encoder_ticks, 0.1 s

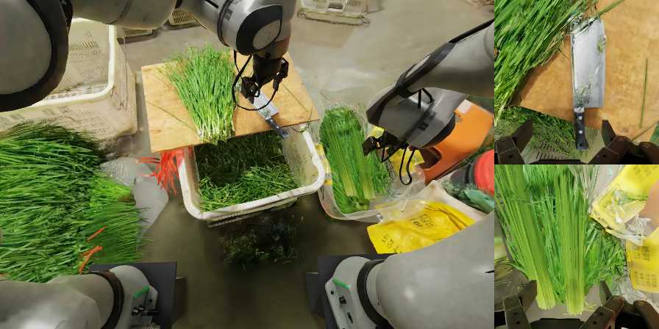R joints -10 32 -11 -139 22 168 -42, 416 -502 -51, -2 -2 -100, 1 -100 2, 82. L joints -8 38 -31 -97 22 129 -80, 548 -84 116, 0 -2 -100, 52 -85 2, 87. Camera 59 0 699, 40 -4 -92, -4 -100 2
1935,2408,1925,466,2298,3962,1574,82,1953,2480,1695,941,2301,3514,1139,87

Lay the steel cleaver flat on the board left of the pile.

1923,2398,1935,463,2312,3960,1556,81,1886,2588,1733,1075,2327,3485,1116,87
